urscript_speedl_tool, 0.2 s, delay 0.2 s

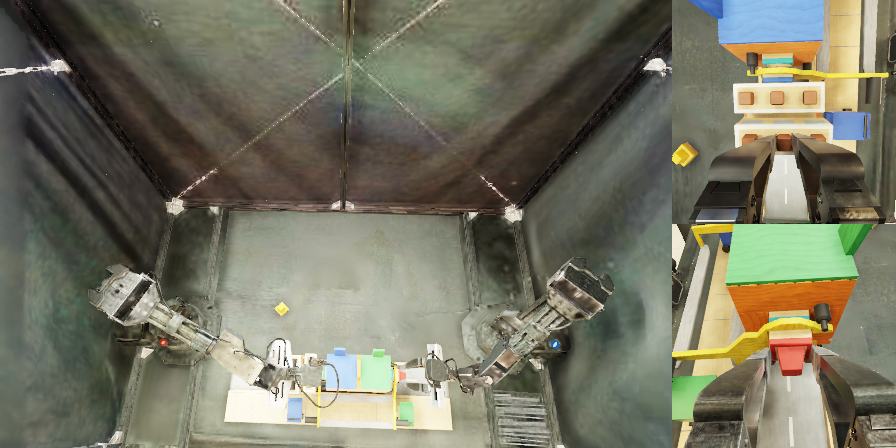R 177 1126 97, -87 49 4, 4 0 100, 30. L -111 1091 98, 30 95 5, -4 7 -100, 13. Camera 1240, 0 90 44, 100 0 0

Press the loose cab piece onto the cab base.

speedl(in_tool([0.004, 0.002, 0.002, 0.00, 0.00, 0.00]), a=5) # right
rq_move(255) # right
speedl(in_tool([0.001, -0.007, -0.004, -0.12, 0.03, -0.08]), a=5) # left
rq_move(255) # left
